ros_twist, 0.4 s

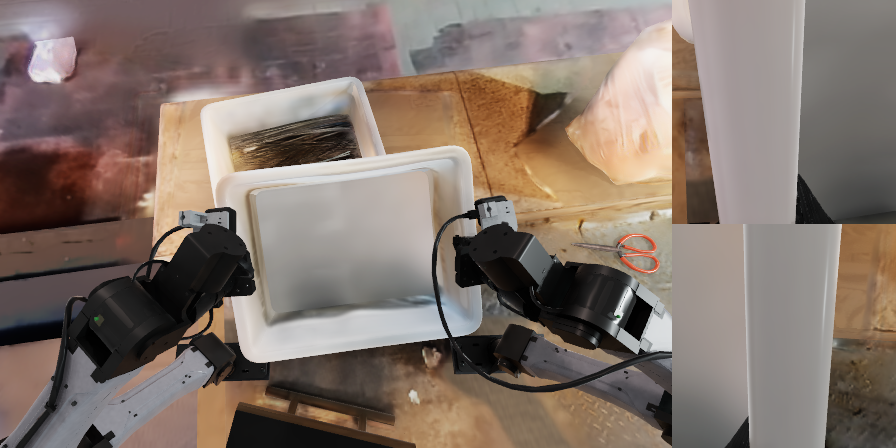R 189 -165 273, 61 18 -77, 16 -98 -10, 13. L 170 211 278, 51 -14 -85, 1 -99 17, 12. Camera 26 50 856, 33 0 -94, -3 -100 -1

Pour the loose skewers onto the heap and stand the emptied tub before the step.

right_twist: {linear: {x: -0.131, y: -0.036, z: -0.233}, angular: {x: -0.04, y: 0.77, z: -0.08}}
right_gripper: {position: 0.000}
left_twist: {linear: {x: -0.101, y: -0.035, z: -0.245}, angular: {x: -0.03, y: 0.72, z: -0.05}}
left_gripper: {position: 0.000}
